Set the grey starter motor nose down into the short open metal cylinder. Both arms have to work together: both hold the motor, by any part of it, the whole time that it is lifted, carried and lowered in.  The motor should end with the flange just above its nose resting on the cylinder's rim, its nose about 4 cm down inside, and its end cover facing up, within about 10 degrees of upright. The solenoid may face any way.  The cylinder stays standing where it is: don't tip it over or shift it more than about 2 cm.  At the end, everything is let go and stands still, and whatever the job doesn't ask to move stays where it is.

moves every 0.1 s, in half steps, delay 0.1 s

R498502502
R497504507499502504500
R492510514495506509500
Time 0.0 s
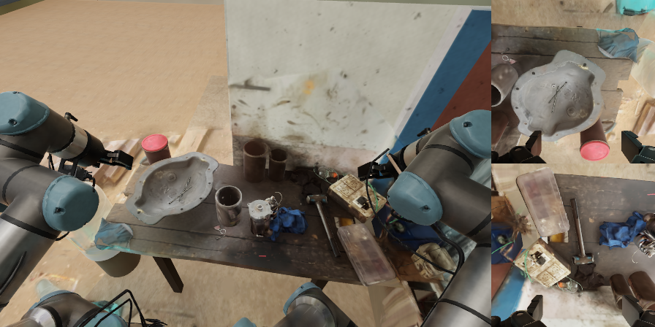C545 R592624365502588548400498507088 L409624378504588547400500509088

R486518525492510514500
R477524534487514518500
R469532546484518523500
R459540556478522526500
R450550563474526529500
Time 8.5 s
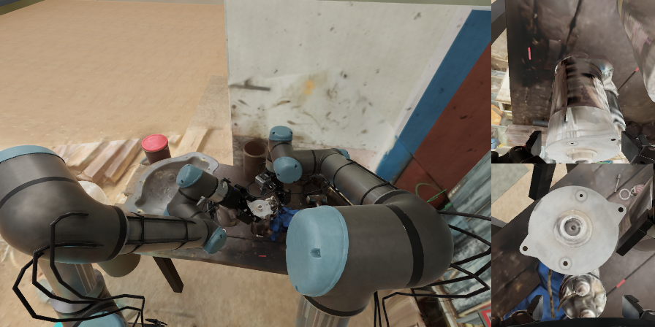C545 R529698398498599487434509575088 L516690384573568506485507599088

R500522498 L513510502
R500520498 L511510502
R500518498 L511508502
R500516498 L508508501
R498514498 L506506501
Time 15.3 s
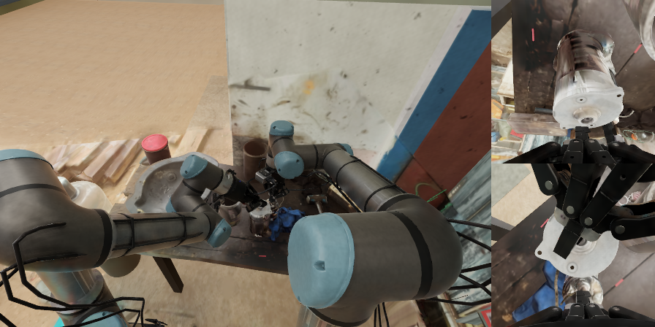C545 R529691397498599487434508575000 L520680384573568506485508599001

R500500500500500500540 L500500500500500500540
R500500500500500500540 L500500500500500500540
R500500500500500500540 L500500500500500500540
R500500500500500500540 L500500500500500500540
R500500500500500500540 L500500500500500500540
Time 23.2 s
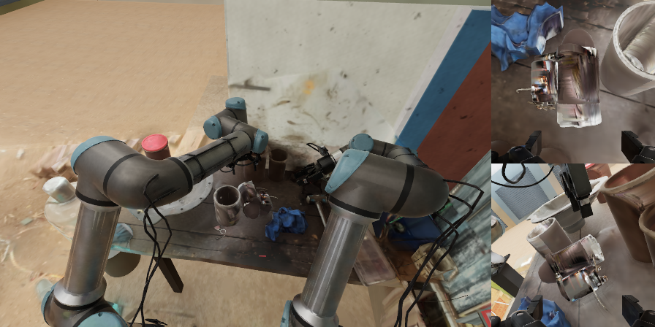C545 R555696426414546480507550586088 L502696435511597479402507481088

L500536490499496494500
L500530490
L500534490499496494500
L500536490501496494500
L501530492
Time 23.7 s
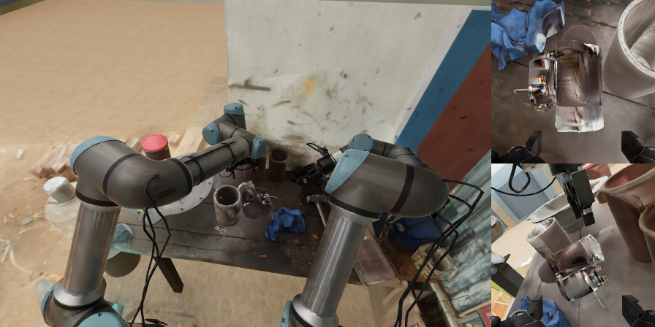C545 R555696426414546480507550586088 L502701434514597479403509479088

L500534490
L502534489
L503526491
L505530491
L507534491
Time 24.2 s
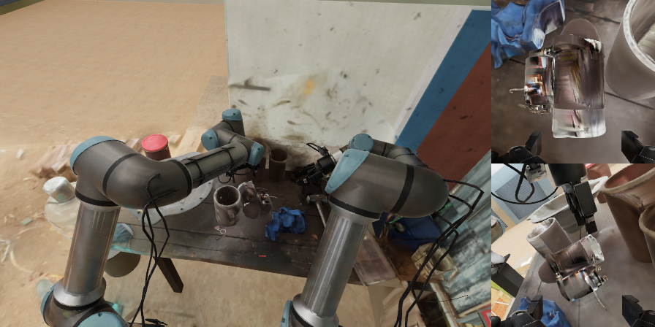C545 R555696426414546480507550586088 L502705433516597480403511478088

L507530491
L507532491
L507532491
L507532491
L507532491
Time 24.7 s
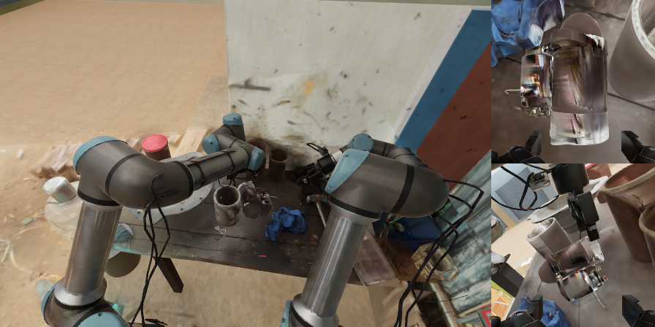C545 R555696426414546480507550586088 L503710432516597480403511478088

L507530491
L507528493
L505526493
L505524493
L505522493
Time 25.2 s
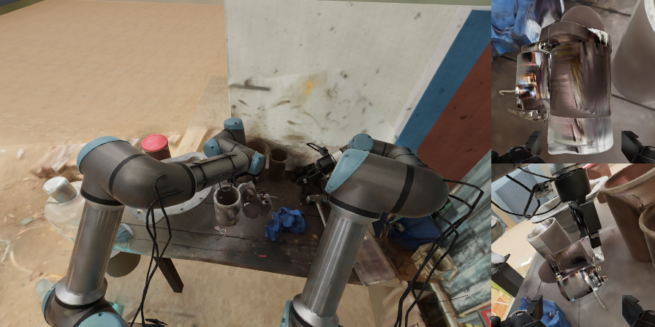C545 R555696426414546480507550586088 L503714431516597480403511478088

L505520493
L505518493
L505518493
L503516495
L503514495
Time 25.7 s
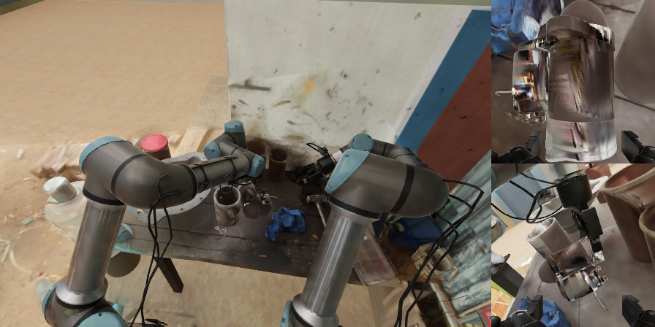C545 R555696426414546480507550586088 L504717430516597480403511478088

L503512495
L503510495
L503510495
L503510495
L503510495
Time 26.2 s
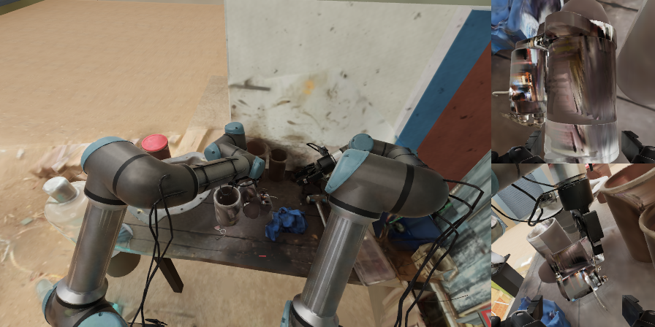C545 R555696426414546480507550586088 L504719430516597480403511478088

L503510495
L503510495
L503510495
L501508496
L501508496
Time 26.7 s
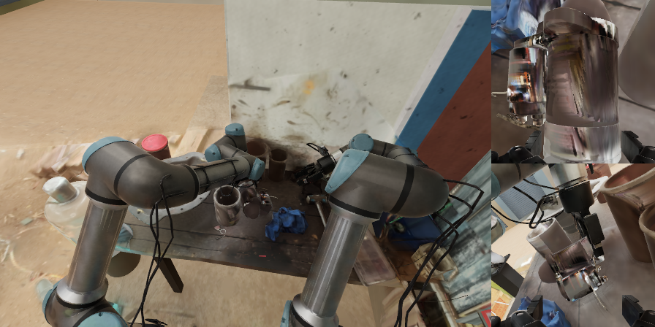C545 R555696426414546480507550586088 L504720430516597480403511478088

L501508496
L503510495
L503508495
L504506497
L502504498
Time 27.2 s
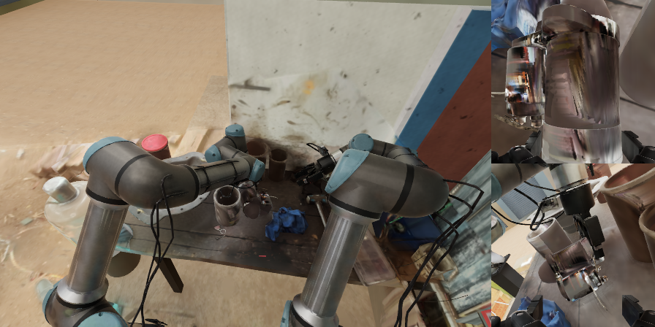C545 R555696426414546480507550586088 L505721429516597480403511478088

hold
hold
hold
L502500498500500500460
L502500498500500500460
L502500498500500500460
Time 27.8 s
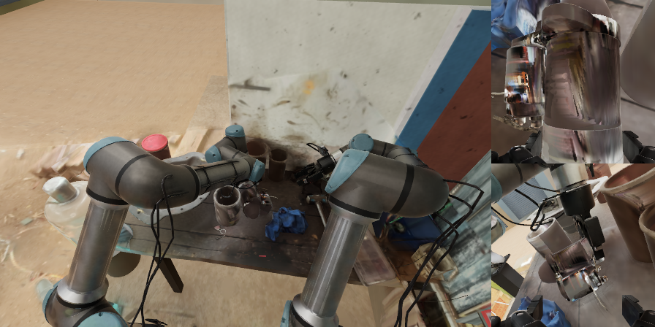C545 R555696426414546480507550586088 L505721429516597480403511478088

hold
L500500500500500500460
L500500500500500500460
L500500500500500500460
hold
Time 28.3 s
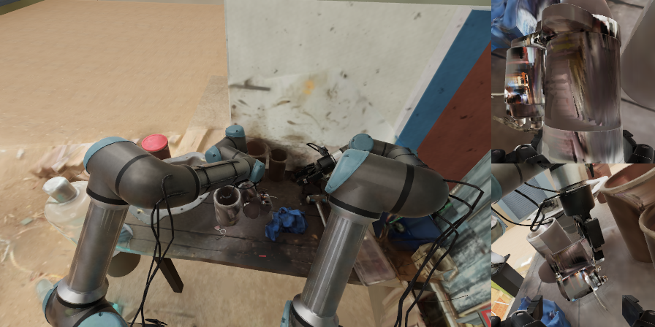C545 R555696426414546480507550586088 L505721429516597480403511478080

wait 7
L502494502510504498490
L507488503522506498490
L511476506532508497490
L514466508540510495490
L512466508532508497490
L516460509534510496490
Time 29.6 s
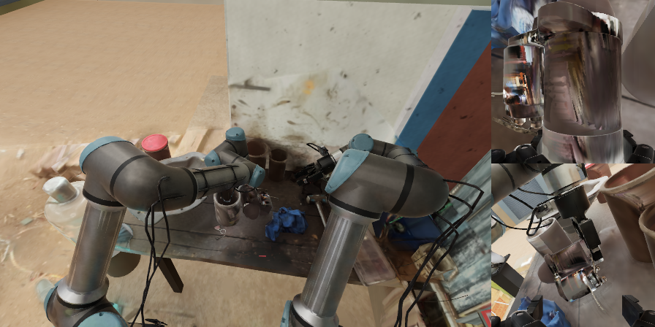C545 R555696426414546480507550586088 L506720429516598489403514482080

L518456511536510496490
L514460510530508497490
L518458509534508496490
L520454511536508496490
L518462509530508495490
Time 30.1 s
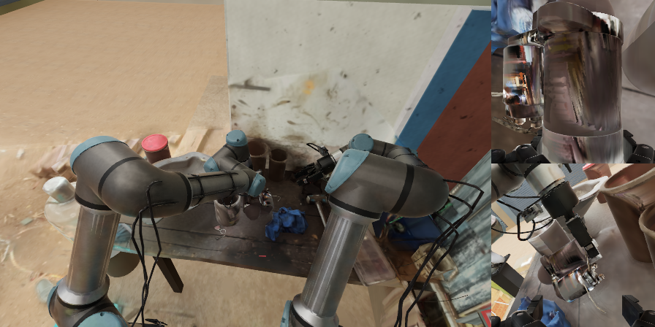C545 R555696426414546480507550586088 L508716430517598506402518490080

L520458509534508494490
L522456510535510494490
L526454510540510495490
L528452509544510495490
L532450509546512494490
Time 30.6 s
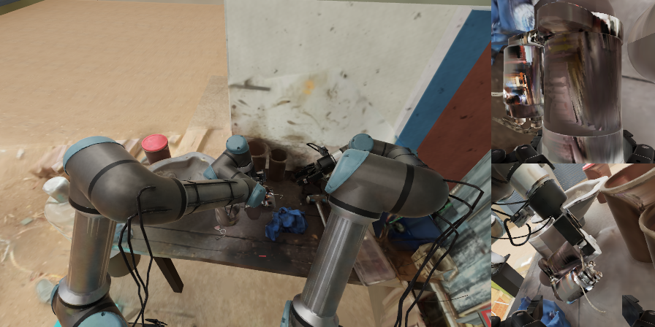C545 R555696426414546480507550586088 L511711431520595523402521499080

L532450509548512494490
L532452507548512494490
L534454506548512494490
L531458505548512494490
L531460503548512494490
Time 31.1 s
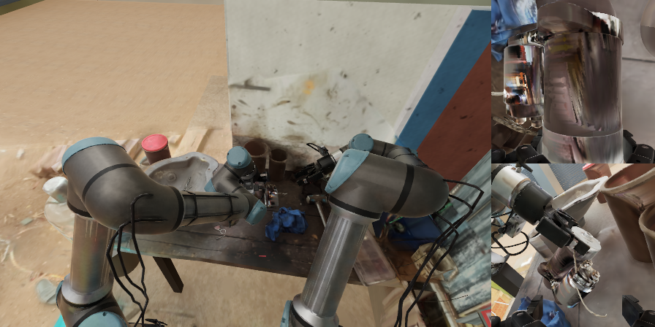C545 R555696426414546480507550586088 L515706431524588541403522509080

L531458501548512494490
L531454501548512494490
L528454499548512494490
L528454497548512494490
L526456496548512494490
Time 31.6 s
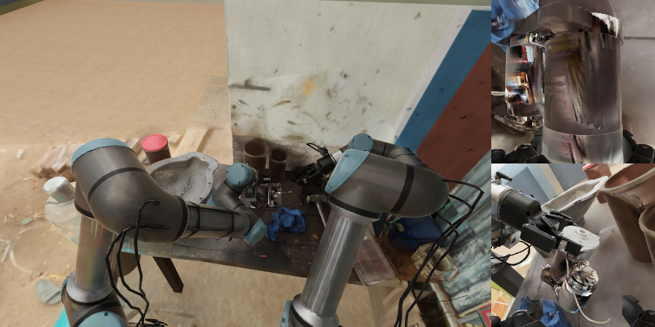C545 R555696426414546480507550586088 L520700431530574561405521522080

L523456494548510494490
L517464495536508496490
L512474498526504498490
L506482499516502497490
L502486502508500499490
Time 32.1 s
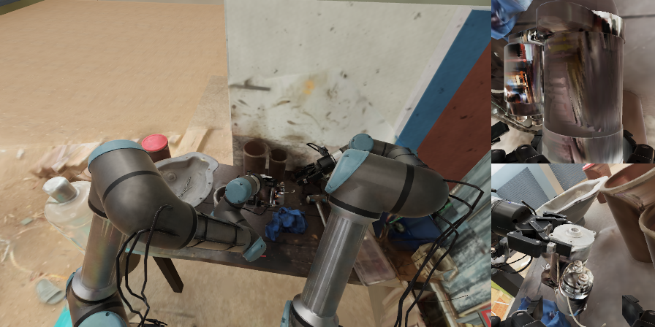C545 R555696426414546480507550586088 L523696430534561572406517530080

L503488504
L501490504
L501492504
L501492504
L503492504
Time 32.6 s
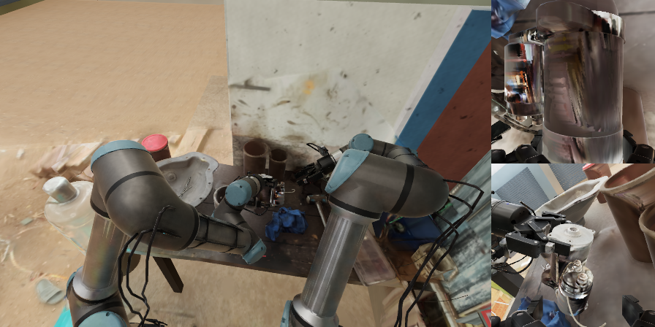C545 R555696426414546480507550586088 L523696430534560573406517530080

L502494502
L502496500
hold
hold
hold
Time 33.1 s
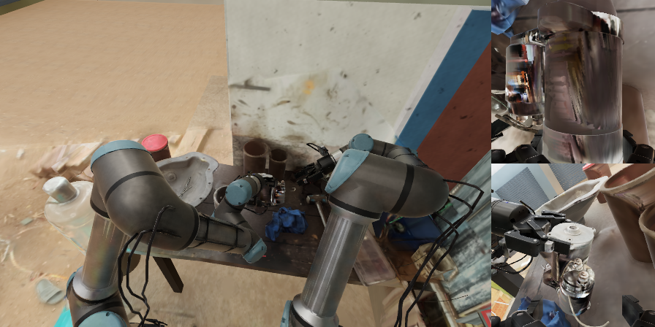C545 R555696426414546480507550586088 L523695430534559573406517530080

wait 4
R491506495498500500500
R483512493
R476520488494502503500
R471526485492502503500
R468530481491504506500
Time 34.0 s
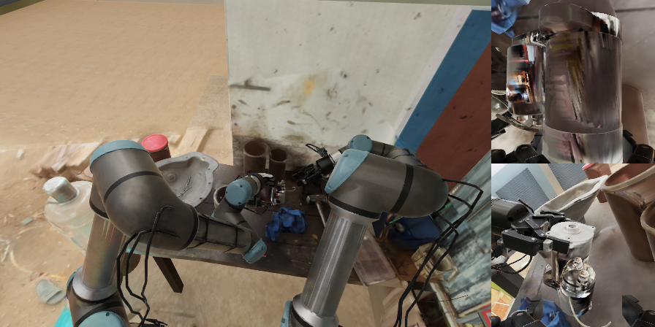C545 R553698425413545480507552585088 L523694430534559573406517530080

R468532479491504506500
R475528484493504505500
R475526484492504503500
R473526484492504503500
R469526485494502503500
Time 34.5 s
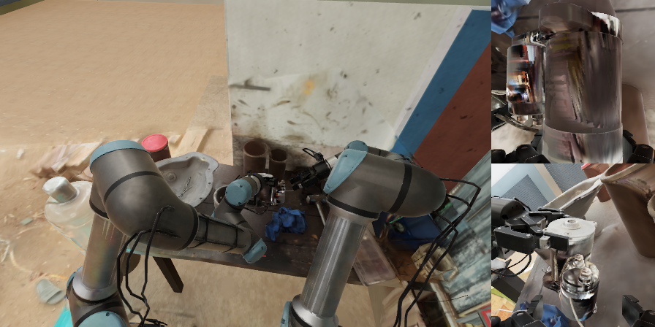C545 R549702422412543480508555583088 L523694430534559573406517530080

R465524486
R472520491
R472518491
R472516493
R474514492
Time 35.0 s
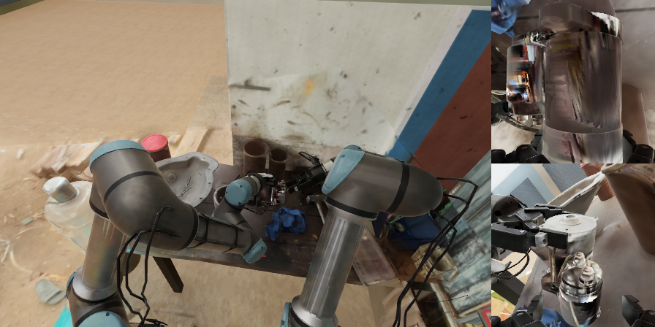C545 R545705421411541480508556582088 L523694430534559573406517530080

R473514495
R475512494
R477510494
R479510494
R479508495
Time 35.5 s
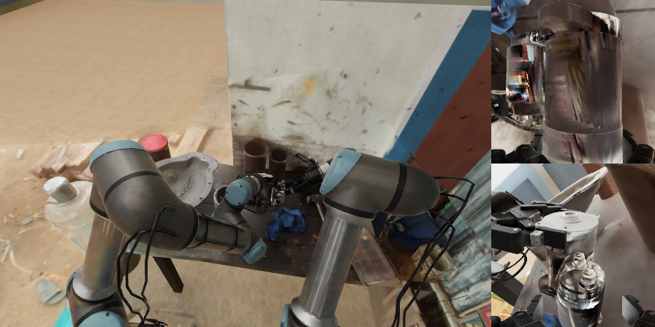C545 R542707420411541480508557582088 L523695430534559573406517530080

R481506495
R483506497
R483506497
R485506496
R487504496
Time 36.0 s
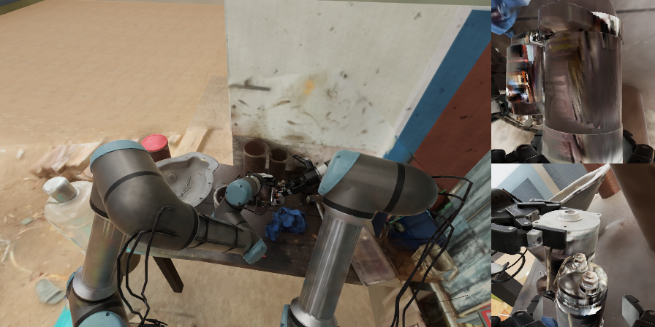C545 R539708419411541480508557582088 L523695430534559573406517530080

R489504498
R489502498
R489502498
R489502498
R491502497
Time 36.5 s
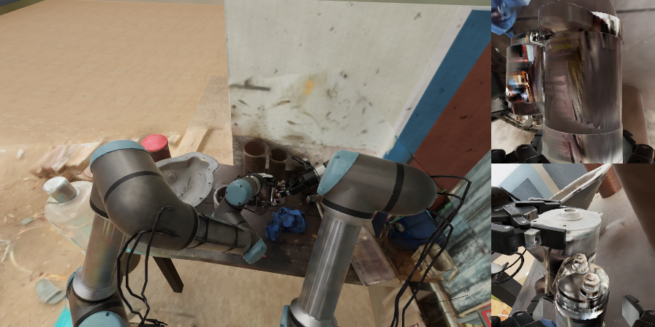C545 R538708419411541480508557582088 L523695430534559573406517530080

R491502497
R491502497
R491502497
R491502497
R489502498
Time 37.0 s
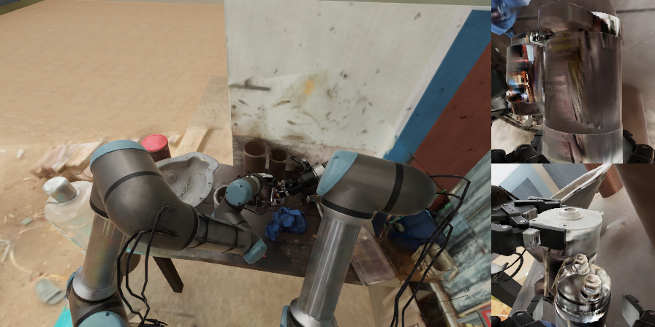C545 R537709419411541480508557582088 L523695430534559573406517530080

R489502498
R491502497
R494502499
R496502499
hold
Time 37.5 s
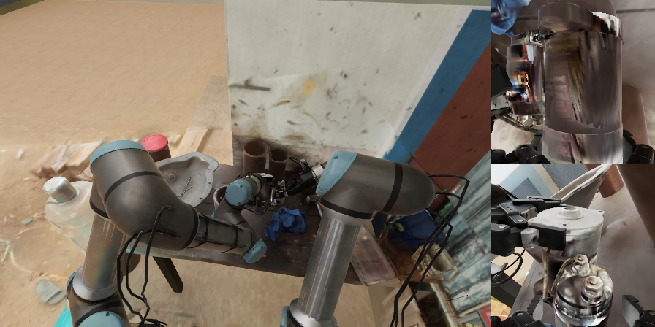C545 R536709418411541480508557582088 L523695430534559573406517530080

hold
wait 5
R500498500498500500460
R500498500498500500460
R500500500498500500460
hold
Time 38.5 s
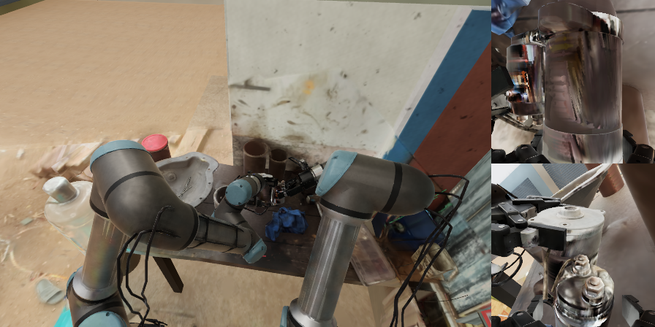C545 R535709418411541480508557582072 L523695430534559573406517530080

R500500502500500500460
R500500500500500500460
R500500502500500500460
R500500502500500500460
hold
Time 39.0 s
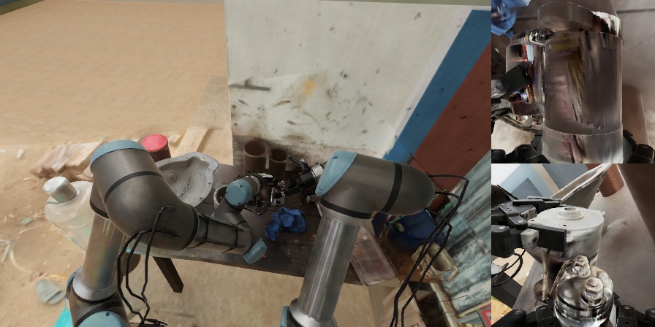C545 R535709418411541479507558581057 L523695430534559573406517530080

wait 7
R500496500 L500494502
R500490500 L500488502
R500480500 L500478502
R500468500 L500466500
R500456500504502499490 L500454500504502499490
R500450500 L500448500
R500448500506502499490 L500444498506502499490
R500448498506502499490 L499444496508502499490
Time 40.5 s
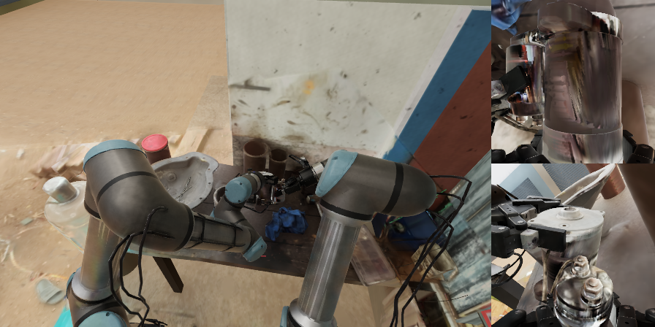C545 R535705418411541480508557582057 L523691430534559573406517530080

R499448496508502501490 L499444496508502499490
R499448496510502500490 L499444494510500496490
R499458496508502501490 L499454496508500497490
R499458496510502498490 L499454494510500496490
R497458496510502498490 L497454494510502498490
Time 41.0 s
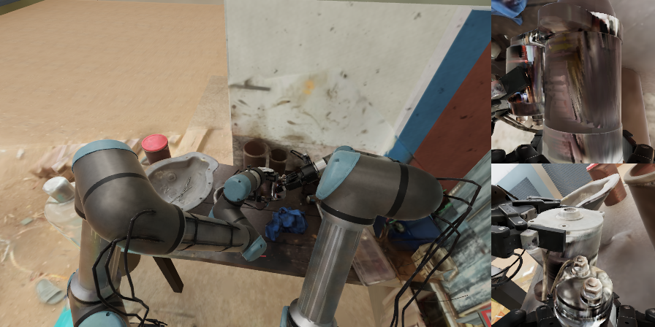C545 R535698418411542482509553584057 L523683429535556575407516532080

R497456494512502498490 L497450492512502498490
R497462494510502498490 L497456492512502498490
R497460494512502498490 L497454492512502498490
R497458494512502498490 L496452490514502498490
R497456494514502500490 L496450490514502498490
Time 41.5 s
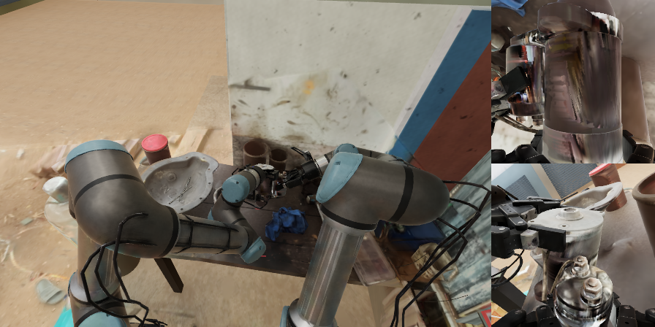C545 R535693418412544485510549586057 L523678428536552577407515533080

R497460494512502500490 L496454490514502498490
R497460494514502500490 L496454489514502498490
R497458492514502498490 L496452489514502498490
R495456493516502497490 L494450487516502497490
R495460493516502497490 L494454489514502498490
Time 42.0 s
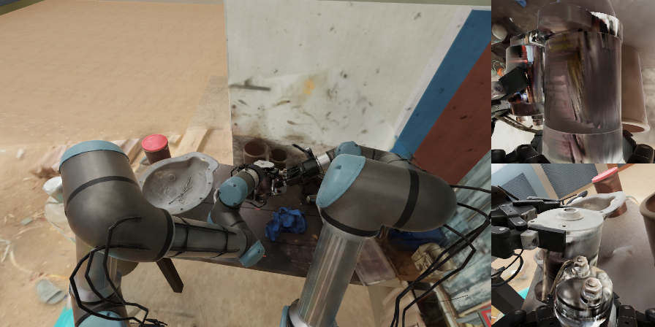C545 R535687417412546489511543590057 L522671426538546581408514536080

R495460493516502497490 L494452487516502497490
R493458493516504499490 L492452487516502497490
R492456491518504499490 L491450485517502495490
R493460493516504499490 L492454487515502495490
R490460491516502497490 L489454486515502495490
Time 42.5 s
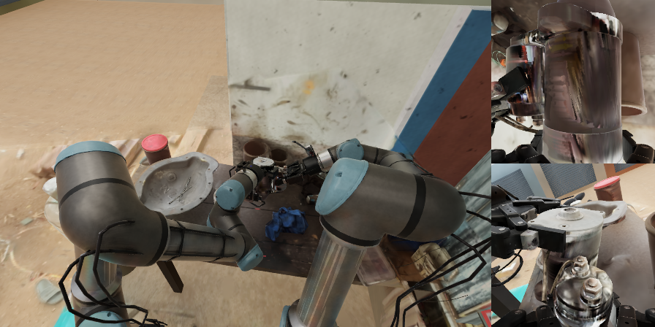C545 R534681416412547494513535593057 L521665424539539583408512538080

R488460492516502497490 L487454484516502497490
R488458490518502497490 L487452482518502497490
R488464490516502497490 L487456484516502497490
R486464490518502499490 L485456484516502497490
R482464489518504499490 L483456483518502497490
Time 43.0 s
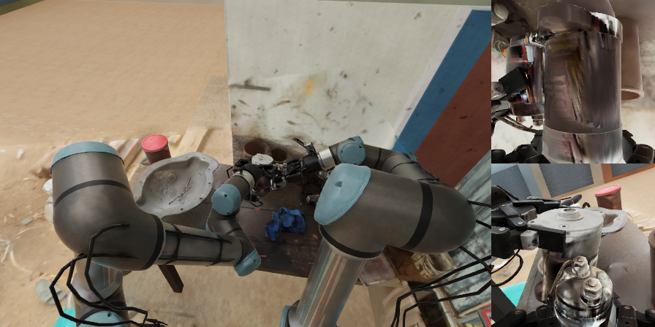C545 R532676415413549499514528595057 L520659422541531586409510540080

R480462489518504499490 L479456481518502497490
R482466489516502497490 L481460483516502497490
R478468488516502497490 L477462484515502495490
R476468488516502497490 L475462482515502495490
R471468487516502497490 L470462481518502497490
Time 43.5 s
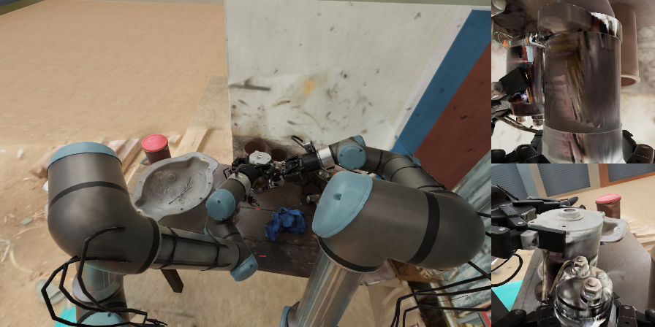C545 R530671413413550504516520597057 L517654419542524587409508542080

R474472488514502500490 L473468482514502498490
R471474487514502500490 L470470481514502498490
R469478485514502500490 L468472481514502498490
R465478486516502497490 L464472480516502497490
R469482487514502498490 L469476483513500496490
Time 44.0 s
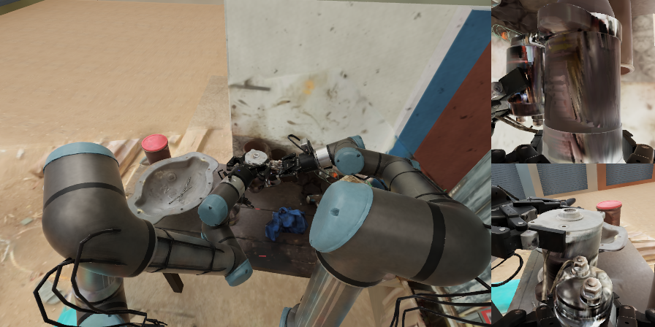C545 R526668411414550509517512598057 L513650416544517588410505543080

R467484487512502498490 L466478481513500496490
R465486486512502498490 L464480482511500496490
R461486484512502500490 L460480480512502498490
R467488487510502500490 L467484483510502498490
R465490488510502500490 L465484484510502498490
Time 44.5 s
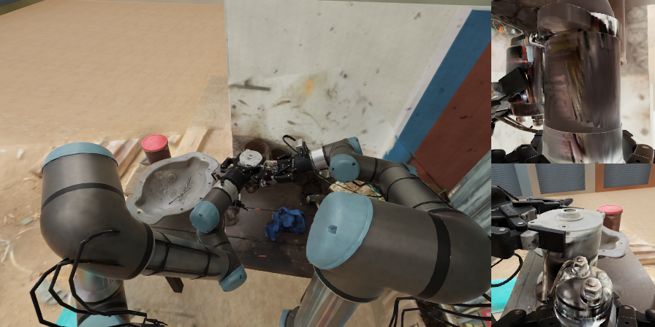C545 R521666410414550512518507598057 L508649414544512589410504544080

R463490488510502498490 L463486484510502496490
R459492487510502498490 L458488483510500496490
R457492487508502499490 L457488483508500497490
R455494485506502499490 L453490484508500497490
R455494485506500501490 L455490485506500497490
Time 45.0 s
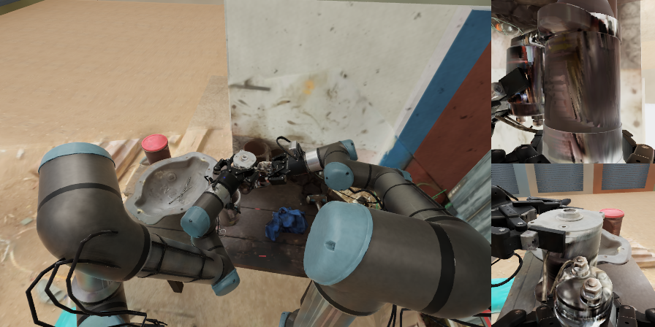C545 R515665408415551515519502598057 L502648411545507589411502545080

R455496487 L455492487
R457496487 L458492489
R460498489 L460492491
R464498490 L464494492
R466498490 L466494492
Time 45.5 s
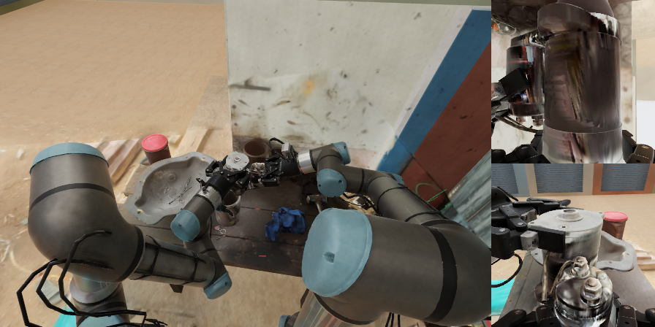C545 R509665406415550516519501598057 L496648409545506589411502545080

R470498491 L470494493
R472498491 L472494493
R474498492 L475494494
R476498492 L477494494
R479498494 L479494495
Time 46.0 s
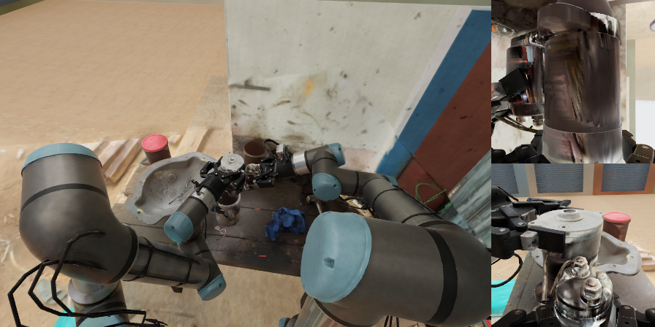C545 R505665405415550516519501598057 L492648408545506589411502545080

R481498495 L481494497
R483498495 L483494497
R485498494 L485494496
R485500494 L485494496
R487500494 L486494498
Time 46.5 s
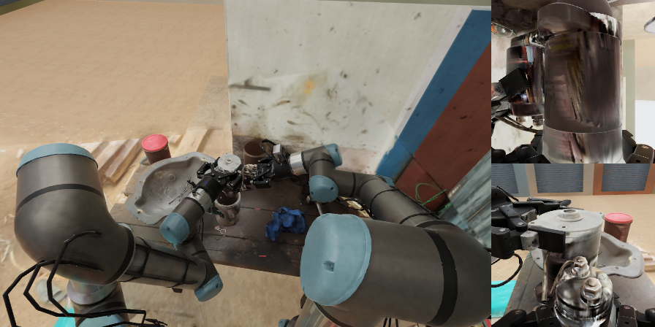C545 R503665405415550516519501598057 L490648408545506589411502545080

R487500496 L487494498
R487500496 L487494498
R489500496 L487494498
R489500496 L489494498
R489500496 L489494498
